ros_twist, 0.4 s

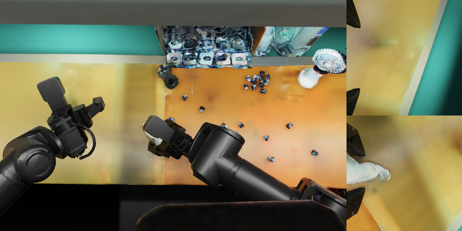R 283 98 21, 26 44 -86, 86 -51 0, 55. L 357 329 114, 48 21 -85, 39 -92 0, 95. Camera 165 42 988, 19 0 -98, 1 -100 0

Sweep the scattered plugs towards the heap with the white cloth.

right_twist: {linear: {x: -0.003, y: 0.002, z: -0.019}, angular: {x: 0.01, y: 0.00, z: 0.00}}
right_gripper: {position: 0.055}
left_twist: {linear: {x: 0.000, y: 0.000, z: 0.000}, angular: {x: 0.00, y: 0.00, z: 0.00}}
left_gripper: {position: 0.095}
